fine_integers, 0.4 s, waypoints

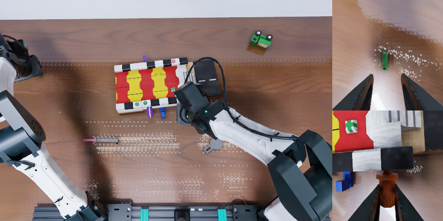R 335 -24 44, 43 16 -89, 8 -99 -14, 20. L 492 531 66, 47 18 -87, 34 -94 -1, 41. Camera 54 30 794, 35 2 -93, 0 -100 -2
33479,-2383,4422,-29088,-674,-6652,1981,49173,53128,6559,-29001,-5117,-7724,4126

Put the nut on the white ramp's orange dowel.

32884,-2275,4498,-25895,277,-5391,1736,49174,53123,6565,-29002,-5110,-7726,4166
